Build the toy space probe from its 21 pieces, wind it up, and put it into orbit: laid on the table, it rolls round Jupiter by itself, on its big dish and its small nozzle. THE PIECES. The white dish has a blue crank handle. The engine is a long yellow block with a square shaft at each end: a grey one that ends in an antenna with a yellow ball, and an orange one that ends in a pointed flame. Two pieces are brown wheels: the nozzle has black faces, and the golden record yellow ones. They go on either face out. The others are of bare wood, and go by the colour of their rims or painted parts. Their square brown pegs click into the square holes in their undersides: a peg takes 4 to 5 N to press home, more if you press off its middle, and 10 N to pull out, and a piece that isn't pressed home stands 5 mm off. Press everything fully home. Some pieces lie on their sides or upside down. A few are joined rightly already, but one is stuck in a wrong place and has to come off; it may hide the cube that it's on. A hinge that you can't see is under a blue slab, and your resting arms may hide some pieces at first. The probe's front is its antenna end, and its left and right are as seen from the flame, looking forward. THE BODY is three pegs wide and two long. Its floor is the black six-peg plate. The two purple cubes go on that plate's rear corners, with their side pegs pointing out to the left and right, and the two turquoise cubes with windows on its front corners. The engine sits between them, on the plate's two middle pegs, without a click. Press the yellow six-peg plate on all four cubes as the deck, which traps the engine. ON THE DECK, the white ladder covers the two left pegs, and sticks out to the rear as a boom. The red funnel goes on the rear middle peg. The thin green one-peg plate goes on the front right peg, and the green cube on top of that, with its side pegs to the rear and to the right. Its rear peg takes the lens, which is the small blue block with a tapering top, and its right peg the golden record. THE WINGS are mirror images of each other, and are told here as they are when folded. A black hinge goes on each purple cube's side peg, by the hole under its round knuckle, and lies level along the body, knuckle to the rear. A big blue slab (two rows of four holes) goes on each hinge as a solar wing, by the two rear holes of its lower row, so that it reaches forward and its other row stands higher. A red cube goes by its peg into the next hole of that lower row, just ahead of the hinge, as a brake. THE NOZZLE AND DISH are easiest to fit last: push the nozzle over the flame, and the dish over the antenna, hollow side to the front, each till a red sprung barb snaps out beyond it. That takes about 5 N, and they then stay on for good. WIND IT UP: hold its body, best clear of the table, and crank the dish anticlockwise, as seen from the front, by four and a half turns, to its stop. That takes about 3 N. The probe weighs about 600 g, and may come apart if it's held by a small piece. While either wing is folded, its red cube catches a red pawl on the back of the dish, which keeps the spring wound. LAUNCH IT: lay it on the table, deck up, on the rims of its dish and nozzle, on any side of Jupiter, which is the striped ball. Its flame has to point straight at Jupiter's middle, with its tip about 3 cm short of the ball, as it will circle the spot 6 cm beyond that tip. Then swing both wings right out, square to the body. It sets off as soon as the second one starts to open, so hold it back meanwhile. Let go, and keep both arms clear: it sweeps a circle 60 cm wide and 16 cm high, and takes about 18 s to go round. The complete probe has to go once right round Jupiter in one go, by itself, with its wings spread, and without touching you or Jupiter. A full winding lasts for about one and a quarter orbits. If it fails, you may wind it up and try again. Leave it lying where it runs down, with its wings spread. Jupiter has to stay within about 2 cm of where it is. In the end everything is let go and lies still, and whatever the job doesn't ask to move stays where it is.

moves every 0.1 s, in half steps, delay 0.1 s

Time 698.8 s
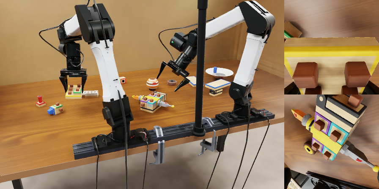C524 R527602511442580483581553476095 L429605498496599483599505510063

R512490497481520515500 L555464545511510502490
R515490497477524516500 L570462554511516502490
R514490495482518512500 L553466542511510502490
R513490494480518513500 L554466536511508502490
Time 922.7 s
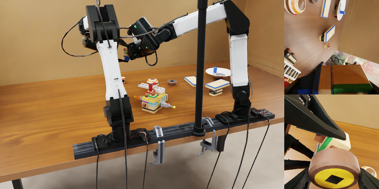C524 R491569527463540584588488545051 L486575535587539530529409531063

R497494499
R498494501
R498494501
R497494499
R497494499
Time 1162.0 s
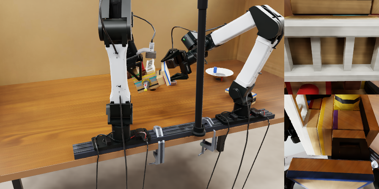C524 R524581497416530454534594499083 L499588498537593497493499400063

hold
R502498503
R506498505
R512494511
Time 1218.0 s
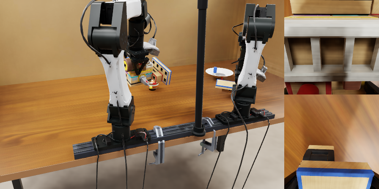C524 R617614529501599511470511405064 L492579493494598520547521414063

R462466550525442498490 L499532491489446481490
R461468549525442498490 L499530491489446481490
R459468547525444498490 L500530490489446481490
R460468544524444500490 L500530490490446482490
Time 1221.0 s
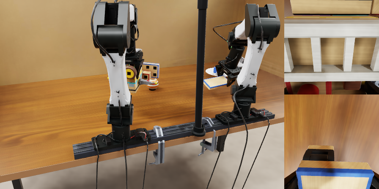C524 R601611543490595530543531415064 L487586491503599510596500471063

R493478512509496503490 L504504499
R495478513509496503490 L503504501
R496480512509496503490 L502504499
R496482512507498503490 L502504499
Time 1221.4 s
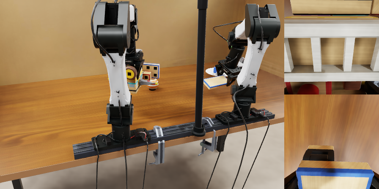C524 R601610543489595530544532416064 L488586491504600509596499471063

R498482511507498503490 L502504499
R498484511507498503490
R498484511507498503490
R498484511507498503490
R498484511507498503490
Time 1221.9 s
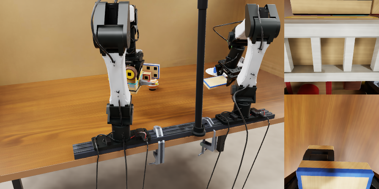C524 R601610543488595531544532416064 L488587490504600509596499471063

R500484510506498501490
R500484510507498500490
R501484512507500500490
R501484512506500501490
R486480519512484499490 L497504499498484497490
R473474528517470496490 L493506497496468493490
R461474531521456495490 L491510497494456492490
R455474530523452494490 L491510497493450490490
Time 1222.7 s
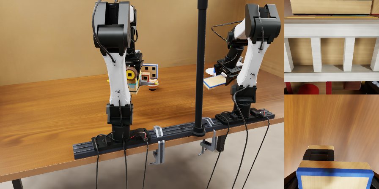C524 R600610544488594532549534419064 L487587490505600508597497477063

R453476527523450494490 L493510497493448490490
R451478521522448493490 L493508497492448488490
R450480519520448494490 L493508497492448488490
R449482518520448494490 L492508496492448488490
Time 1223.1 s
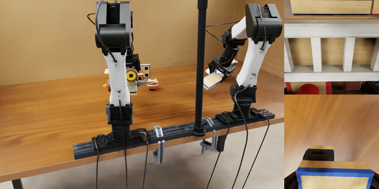C524 R592608548482591538569539440064 L485589490508599506599491507063

R448482516521448495490 L494510495490448490490
R449484513520448494490 L495510496490448490490
R448486509520448494490 L495510496490448490490
R447488507520448494490 L495508496490448490490
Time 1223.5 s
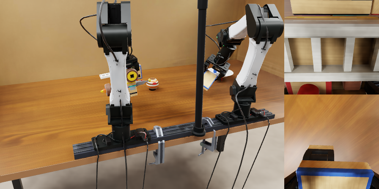C524 R585606551475587542583541463064 L484591489512599504593487533063

R446488505520448494490 L494508495490448490490
R445492501520448494490 L495508496489448488490
R444494499520448494490 L495508496489448488490
R444496497520448494490 L495508496488448489490
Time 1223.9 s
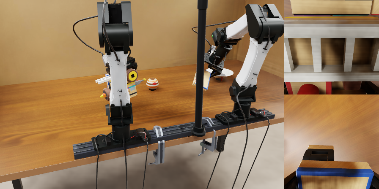C524 R578604552469584544590541486064 L483592488516599503582485555063

R447498493519450492490 L497508495488448489490
R447502490519450492490 L496508493488448489490
R446502488519450492490 L496508493488448489490
R445506484519450492490 L497508495488450489490
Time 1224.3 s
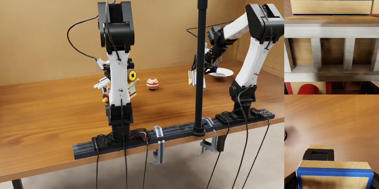C524 R569601553460579547592536517064 L481594488521598503561485578063

R446506481519450492490 L497508495488450489490
R448506480519450492490 L497508495486448490490
R448504480519450492490 L496508493485448488490
R448504477520450494490 L497508495485448488490
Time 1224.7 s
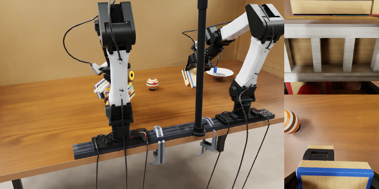C524 R561599553453575546586528543064 L480595487525597503538488592063

R447504476522450493490 L497508495485450488490
R446504474522450493490 L498506494485450488490
R446504471522450493490 L498506494484448487490
R449504472523452494490 L497506492484448487490
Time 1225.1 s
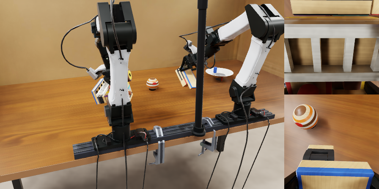C524 R552598551445572543574518565064 L479596487528596504512493599063

R451504470524452496490 L498506494484450487490
R451506468523452494490 L498506494484452487490
R453506467521454495490 L501506494486460490490
R457506469519460496490 L504504495489470491490
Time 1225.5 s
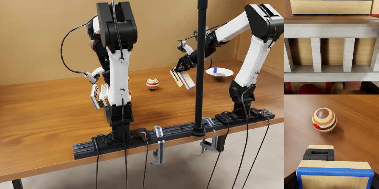C524 R545596548438567540558505582064 L478597487532595505487499599063

R465506470517466496490 L504502495490478492490
R479510476509476496490 L504502495493486493490
R482510481508478497490 L504502495494490495490
R483510482506480498490 L505500494497494495490
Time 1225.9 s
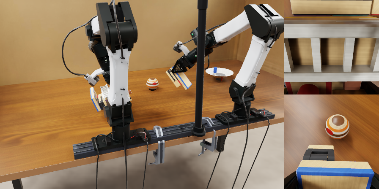C524 R540595545433565536545496589064 L478597487534594506476503597063

R481508479507480500490 L505502494497496495490
R478506479507480500490 L505502494497496495490
R480508477507480500490 L504500495496496498490
R484508480504482499490 L504500495
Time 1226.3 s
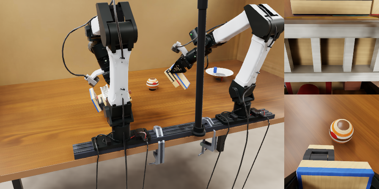C524 R538595544432564535539491592064 L478597487534594506474504596063

R489510483502486499490 L504500495
R493510486500490500490 L504500495
R494510487498492501490 L504500495
R494510487497492502490 L504500495
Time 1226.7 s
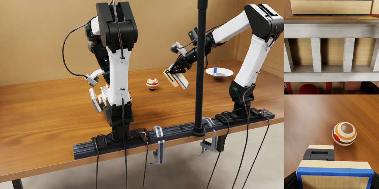C524 R536595543430563534534488593064 L478597487534594506473504596063

R495512486496494501490 L505500497
R497512488496494501490 L503500498
R497512488496494501490
R497512488496494501490
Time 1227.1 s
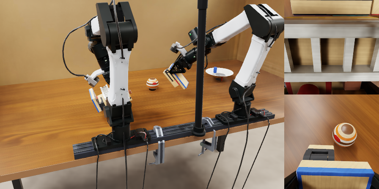C524 R536595543430563533533487593064 L478597487534594506472504596063

R497512488496494501490
R497512488496496501490 L503500498
R497512488496496501490
R497512488496496501490
R498512489496496501490
R498512489496496501490
R482508481506484501490
R468504471514470500490
R459502460522462500490
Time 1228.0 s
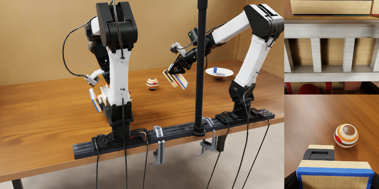C524 R535595542428562532530485594064 L478597487535594506472504596063

R457500459526458499490
R457498459528456498490
R459500458528456498490
R459498458530456499490
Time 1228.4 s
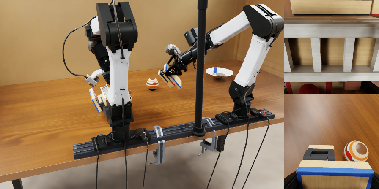C524 R528594537423558526511472595064 L478597487535594506472505596063

R460494455533456502490
R461496454533458502490
R465500452533458502490
R466502450530458501490
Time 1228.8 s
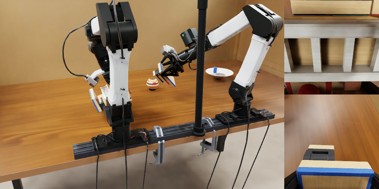C524 R521591531417553519491455589064 L478597487535594506472505596063

R468502449532458500490
R470500448533458502490
R470498448535458505490
R471500447533458506490
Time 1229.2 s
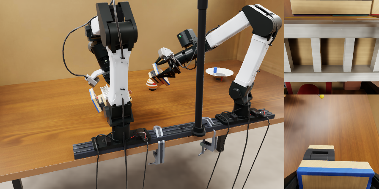C524 R516590524414550511477443579064 L478597486535594505472505596063

R472502444532458505490
R475504442533460506490
R475502442534460508490
R479504441534460508490
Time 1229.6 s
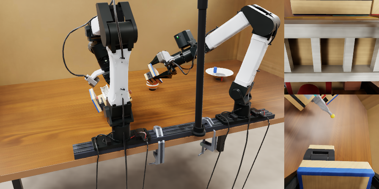C524 R510589516410544501464427558064 L478597486535594505472505596063

R479504441533460506490
R483504439534460508490
R483504439534460511490
R486506437534460511490
